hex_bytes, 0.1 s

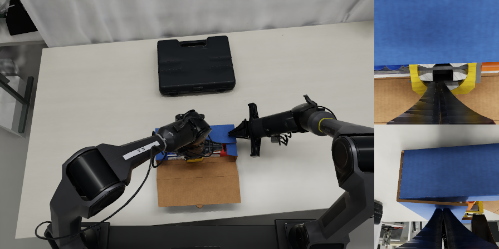R 131 791 304, -75 66 5, -4 2 -100, 0. L 2 806 243, -2 100 -1, 100 2 4, 0. Camera 868, -2 92 39, 100 2 0

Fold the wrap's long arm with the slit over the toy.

800800800802802811FFF800800800800800800FFF
